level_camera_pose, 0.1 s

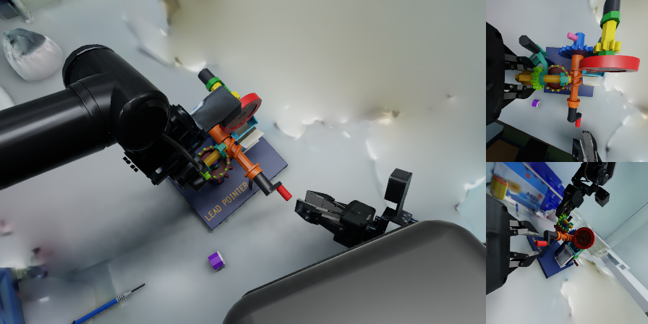R 124 771 115, -83 34 45, 54 69 48, 36. L -95 718 156, 8 100 -4, 69 -8 -72, 27. Camera 907, 0 97 25, 100 0 0
R531693279417534545554569548036 L476680289508600496569492428027

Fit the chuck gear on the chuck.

R531693279417534545554569548035 L477679290508600497569493428040
